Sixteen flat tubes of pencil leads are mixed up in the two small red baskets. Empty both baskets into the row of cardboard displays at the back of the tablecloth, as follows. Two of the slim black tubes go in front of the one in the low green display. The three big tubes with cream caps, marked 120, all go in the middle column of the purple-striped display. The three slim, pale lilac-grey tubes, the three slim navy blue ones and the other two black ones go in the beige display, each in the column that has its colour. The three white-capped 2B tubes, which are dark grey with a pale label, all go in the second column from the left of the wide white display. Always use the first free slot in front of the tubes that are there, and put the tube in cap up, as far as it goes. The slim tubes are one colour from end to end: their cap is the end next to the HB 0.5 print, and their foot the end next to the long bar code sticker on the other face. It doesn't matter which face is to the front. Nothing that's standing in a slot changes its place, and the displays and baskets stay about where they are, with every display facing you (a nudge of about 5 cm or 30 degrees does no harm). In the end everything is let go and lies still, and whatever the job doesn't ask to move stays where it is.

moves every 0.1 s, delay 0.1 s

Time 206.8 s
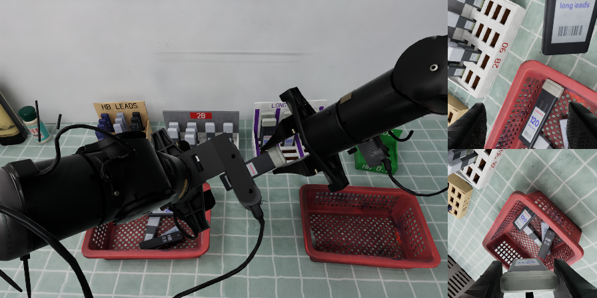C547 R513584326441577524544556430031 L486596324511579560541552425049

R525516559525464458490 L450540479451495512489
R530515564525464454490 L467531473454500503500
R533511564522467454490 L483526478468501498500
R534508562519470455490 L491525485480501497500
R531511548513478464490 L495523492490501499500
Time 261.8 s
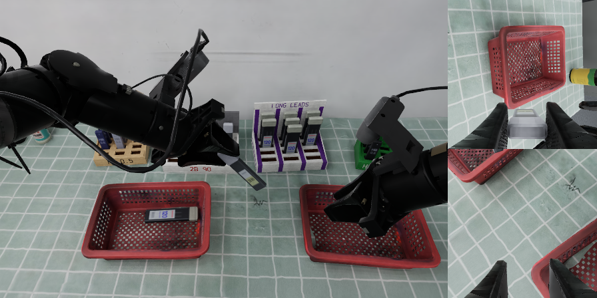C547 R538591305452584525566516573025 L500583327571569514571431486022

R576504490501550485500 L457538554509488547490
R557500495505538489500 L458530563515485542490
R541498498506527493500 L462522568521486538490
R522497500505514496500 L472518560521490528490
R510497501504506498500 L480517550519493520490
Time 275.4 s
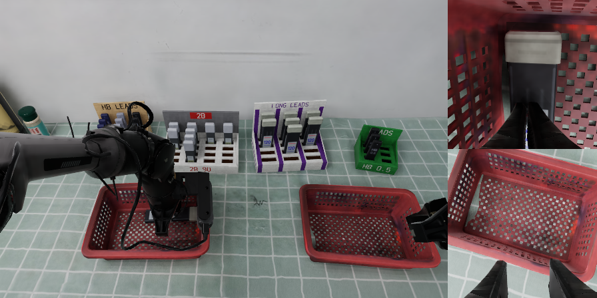C547 R563592302490589545597500523026 L470635332500598519502519402000

L486498485
L486498486497500502500
L489498487497500502500
L492500489497500502500
L493503489496500502500
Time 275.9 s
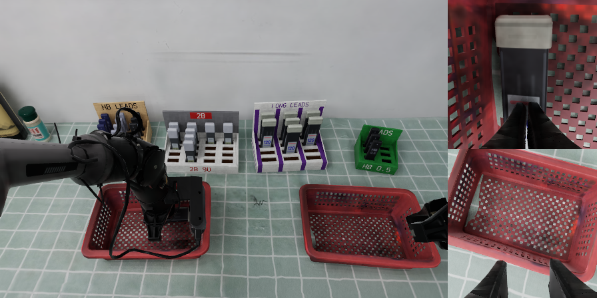C547 R563592302490589545597500523026 L467635330501598521502521402000

L494500490496500502500
L494498490496500502500
L493486488496499502500
L493474487496499502500
L491455492490500500540
L493438502487500497540
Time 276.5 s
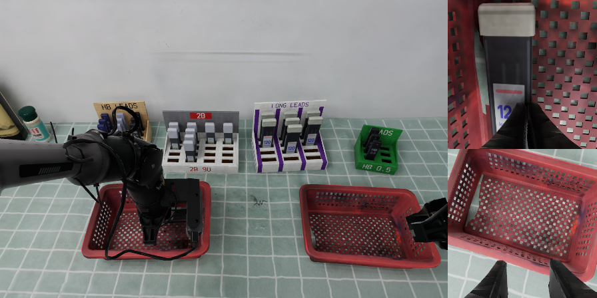C547 R563592302490589545597500523026 L465634327499599515503515401006

L496446506491501496533
L499462502495501497513
L500478499
L501484499
L501486500
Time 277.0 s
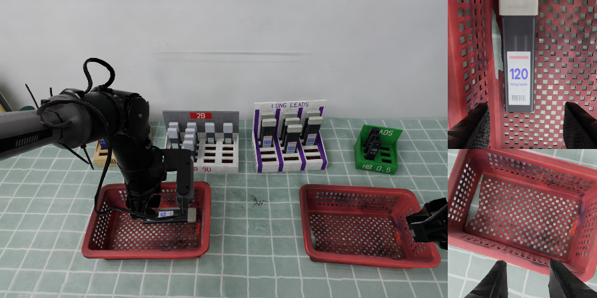C547 R563592302490589545597500523026 L463622328501600504503504400045

L501487500
L501487501
L501487501
L501488501
L501491501
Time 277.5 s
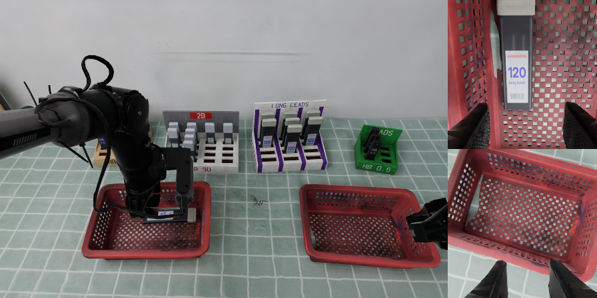C547 R563592302490589545597500523026 L463620328502600504503504400045

L501495501
hold
hold
hold
hold
L508506503508499502460
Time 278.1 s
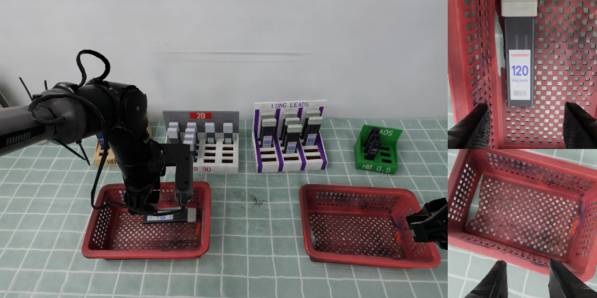C547 R563592302490589545597500523026 L463618329502600505503505400045

L515512506515498504460
L516524506514499504471
L512533507509500503491
L504531506504499501500
L499530505
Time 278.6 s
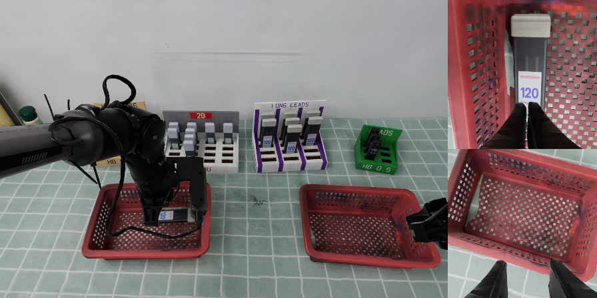C547 R563592302490589545597500523026 L468624330498599517503517402000

L498524504
L498519503
L498517502
L498516501
L498516501
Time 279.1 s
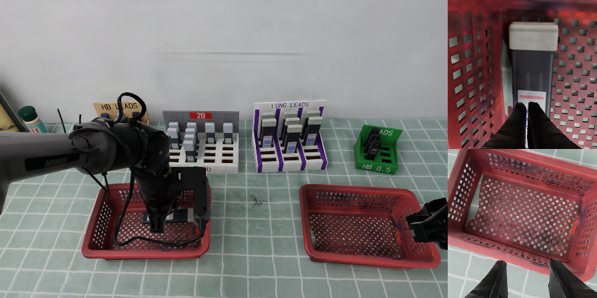C547 R563592302490589545597500523026 L468631331499598518504518402000

L498515501
L497515501
L497515501
L497515501
L497514501
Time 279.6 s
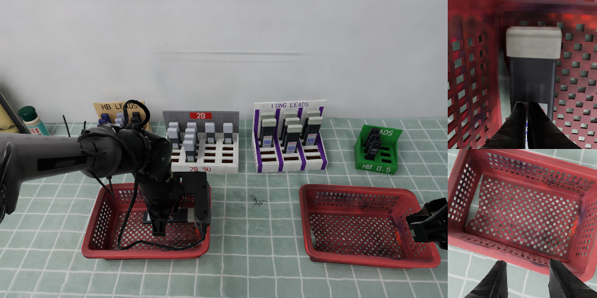C547 R563592302490589545597500523026 L468635331499598518504518402000

L499508499
L500504497499500500500
L499505497
L498505497
L499505497
L499505497
L499505497
L499505497
L499505498
L499505498
L499504498
L499504498
L499504498
L499503498
L499503498
L499503498
L499503499
L499502499
L499502498
L499503498
L499503498
L499502498
L499502499
L499502499
L499503498
L498504498501500499500
L495504494
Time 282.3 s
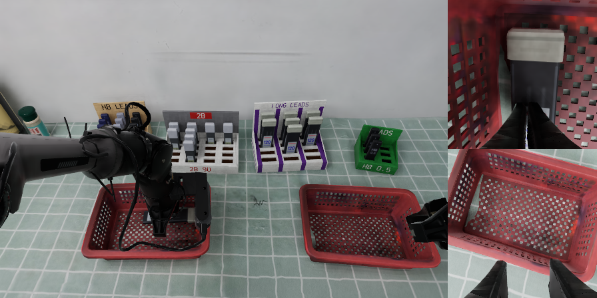C547 R563592302490589545597500523026 L468636332499598518504518402000

L491504491
L488504487
L486503485
L486503485496500502500
L487503487496500503500
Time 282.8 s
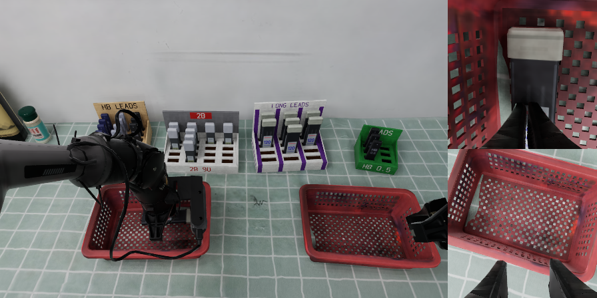C547 R563592302490589545597500523026 L467635331502597523504523403000

L489503487495499503500
L490502487494499503500
L491500488494500503500
L491499488494500503500
L493487487495499503500
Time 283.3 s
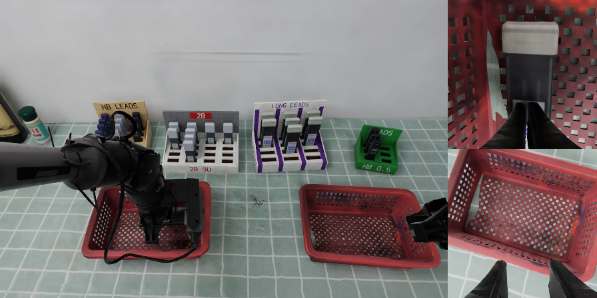C547 R563592302490589545597500523026 L466635329502598522503522402000

L495475487495499503500
L501458495490499502540
L508442509488499501540
L511447514490500499533
L507463508492500499513
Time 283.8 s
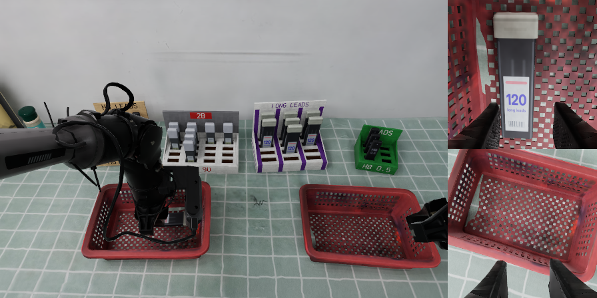C547 R563592302490589545597500523026 L466625327498600508504508400037

L502481502495500500500
L501489501
L501490503
L501490504
L501489505
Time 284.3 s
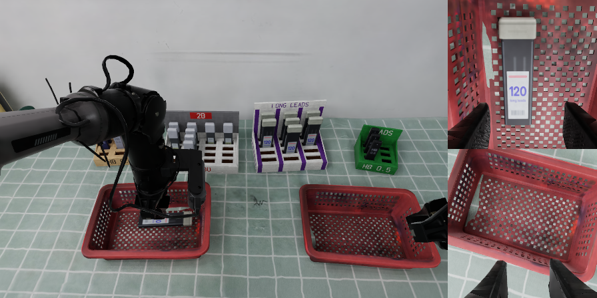C547 R563592302490589545597500523026 L467621327497600500504500400044

L501489505
L501491504
L500493503
L500495502
L500496501
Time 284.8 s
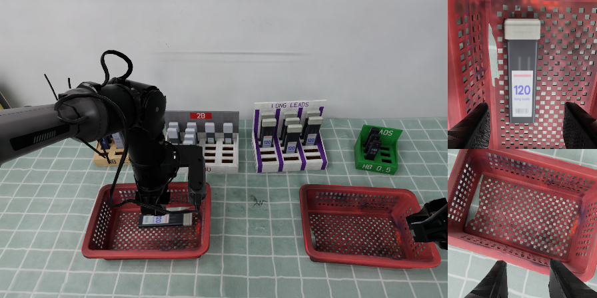C547 R563592302490589545597500523026 L467619328498600501504501400044

L500498500
hold
hold
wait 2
L494505502502500499500
L488509504504501498500
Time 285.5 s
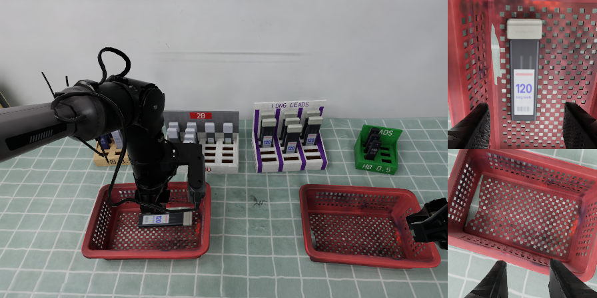C547 R563592302490589545597500523026 L467618328498600502504502400044

L487523504503501498500
L491534503
L497538502
L499540501499500500500
L500534501
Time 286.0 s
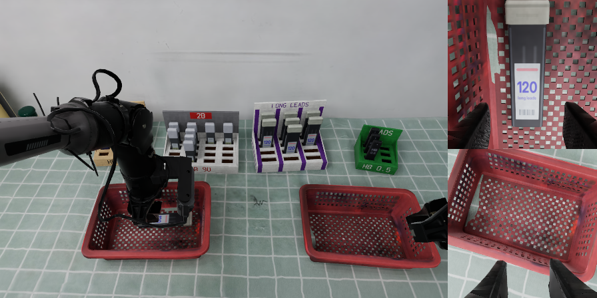C547 R563592302490589545597500523026 L463627328500600504503504400044

L501528501
L500522500
L500519500
L500515499
L500512499
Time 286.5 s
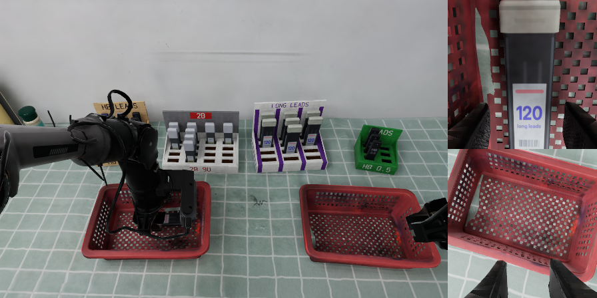C547 R563592302490589545597500523026 L463636329499600504502504400044

L500508498
L500505497498499501500
L500505497498499501467
L500505498498499500467
L500505499499500500482
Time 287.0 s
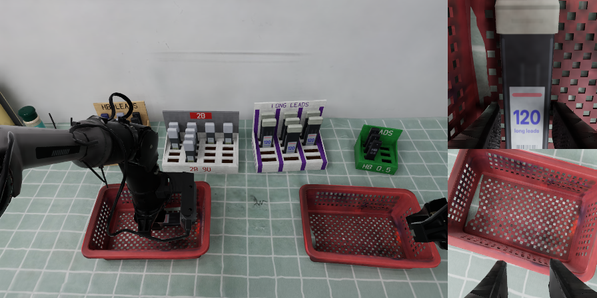C547 R563592302490589545597500523026 L463637328499600503502503400031

L500505499499500500482
L500505499499499500482
L501506501
L501506502501499500490
L499496502
L496488501501499502490
L496474500
L496461501
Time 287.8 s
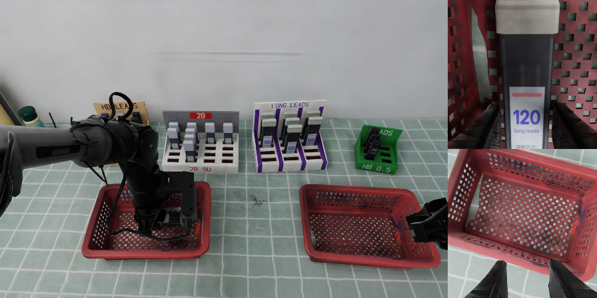C547 R563592302490589545597500523026 L462635328499600503503503400030

L499455500500500500490
L502455497499501499490
L501466497
L501477497
L500487498
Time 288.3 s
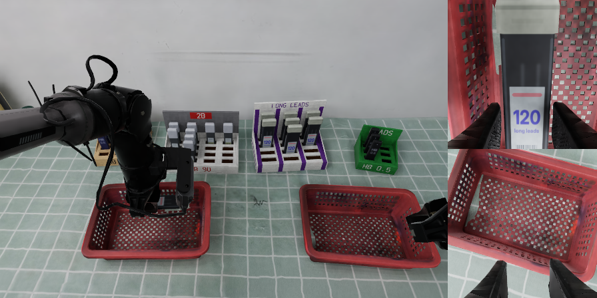C547 R563592302490589545597500523026 L463620329499600503503503400030

L500493499
L500495499
L501496500
L501495500
L500496500
L500496500
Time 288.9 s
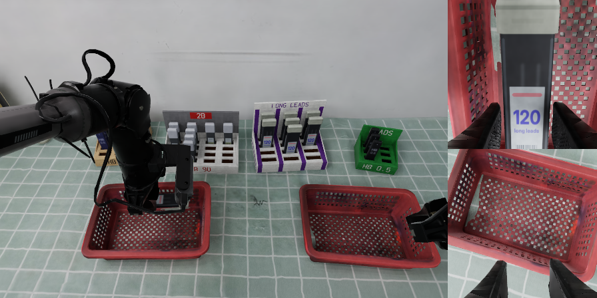C547 R563592302490589545597500523026 L463619328499600502503502400030

L500498500
hold
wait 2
R497498502499503503500 L502498502503498502490
R494497503498505506500 L504496503505497503490
R479490511495516518527 L514487510519493504490
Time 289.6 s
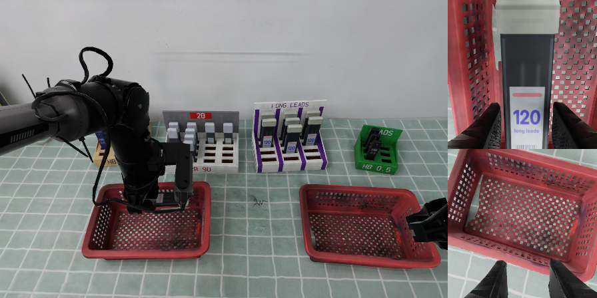C547 R563592302489589545598501522026 L463618328499600503504503400030

R466483518492526528527 L525478516531490504490
R454477525486535538514 L543466517540489496490
R448474527482539543500 L556457515543491488490
R444473528478540544500 L564454504539496480490
R443473528475539545500 L569454495533500474490
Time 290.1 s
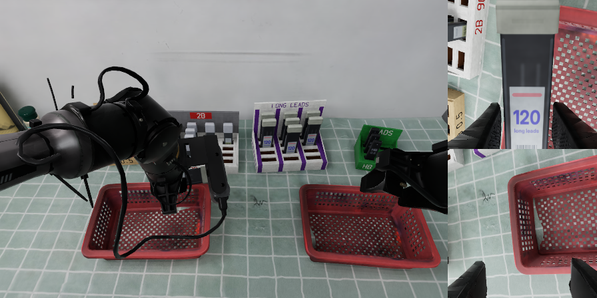C547 R547584311469586540588542479052 L476606333497589545516545412030

R447473526474536541500 L568457482525505471490
R452474524474532538500 L568460474519509470490
R465481516479522527500 L557468471512510474490
R477488510485514518500 L546476472507510479490
R487494503492506509500 L529486481504507487490
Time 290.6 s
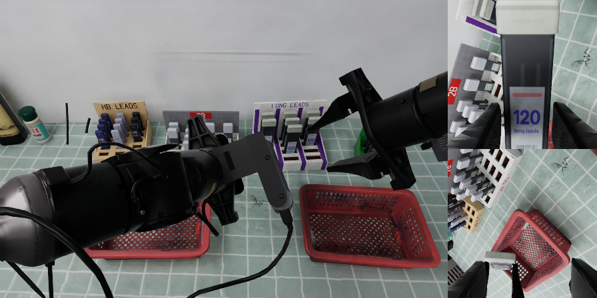C547 R528573323445576535539560431052 L501589327528566570531562428030

R493497501496502505500 L518494488502505492490
R496498500498500502500 L510498493501503496490
R497499500 L507500495500503498490
R498499500 L507500495500503498490
R498499500 L506501496500503499490
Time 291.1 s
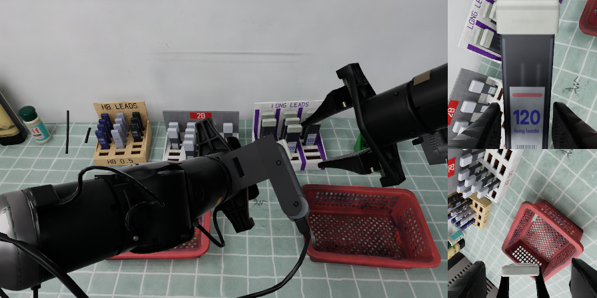C547 R526572323443575534533559426052 L506586324535561571534562429030

R498499500 L506501496500503499490
L505501496
L503501497
L502500499
hold
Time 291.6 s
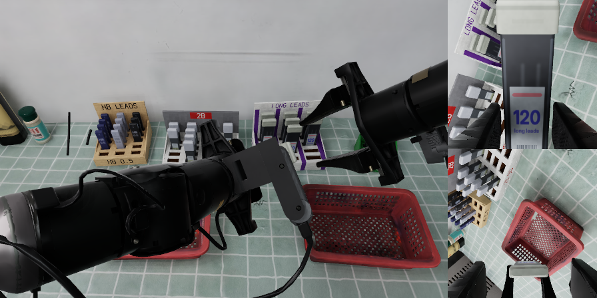C547 R526572323442575533533559426052 L507586323538561570533561428030

hold
hold
R500505501499498502500
R499511502498496503500
R491513503499497503500
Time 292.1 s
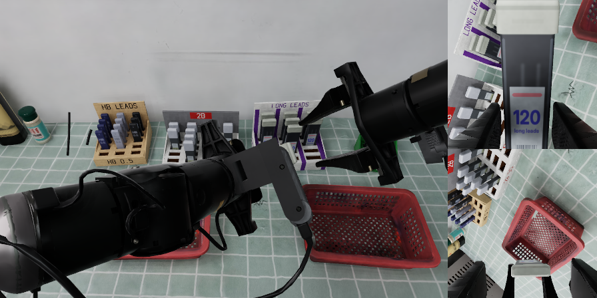C547 R525572324441574532533559426052 L507587323538561570533562428030

R484515504499500503500
R481516503500501501500
R481516503502501499500
R486514502
R491511502502502498500
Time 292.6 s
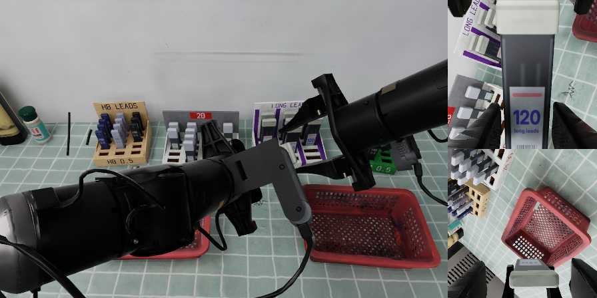C547 R518576324438572530533559426052 L507587323538561570533562428030

R495506500500501499500
R496503498498500500500
R499502498
hold
R500500499500500500460
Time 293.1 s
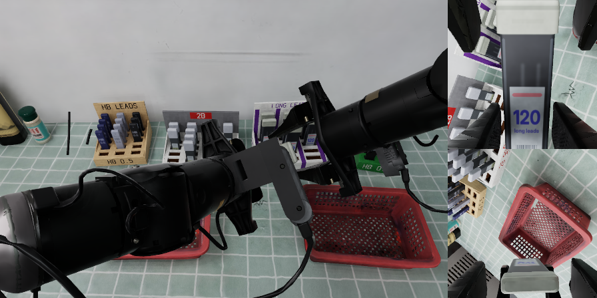C547 R515578323438573529533558425052 L507586323538561570533562428030

R500500500500500500460
R500500500500500500474
R500500500500500500481
R500500500500500500481
R500500500500500500481
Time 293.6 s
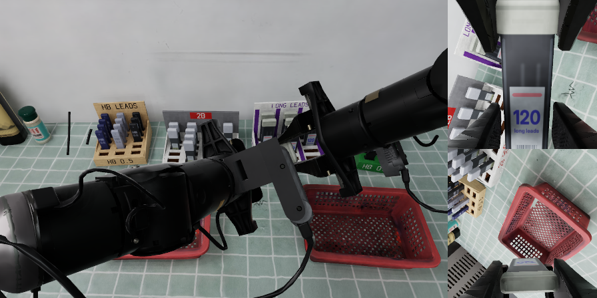C547 R515578323438573529533558425031 L507586323538561570533562428030

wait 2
L496502499500499501520
L493504499499498502520
L488498492498497502514
L482492485498497502500
L467490487495490498500
